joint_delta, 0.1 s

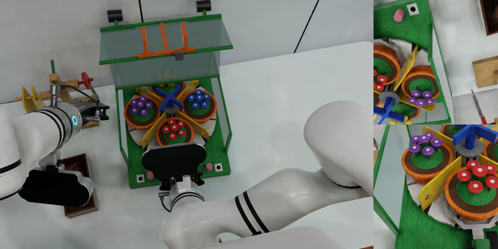R joints 73 125 -166 -76 25 79 119, 334 6 49, 56 -2 -83, -5 -100 -1, 18. L joints -57 -68 152 108 -37 -52 103, 449 144 193, 59 -18 -79, 30 95 0, 0. Camera 103 35 782, 42 -8 -90, -19 -98 0

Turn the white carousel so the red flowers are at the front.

R473510506501470511489514
